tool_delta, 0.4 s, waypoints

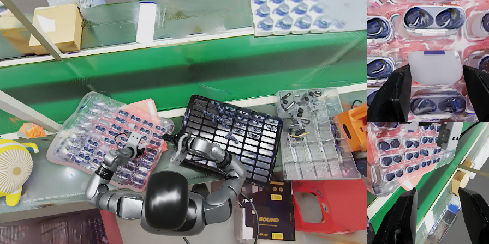R -64 915 220, -74 59 32, -59 -80 11, 40. L -212 1085 220, 19 88 43, 91 0 -41, 52. Camera 1139, 0 95 30, 100 0 0

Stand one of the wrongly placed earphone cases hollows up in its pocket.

R500500500500500500502 L500500500500500500490
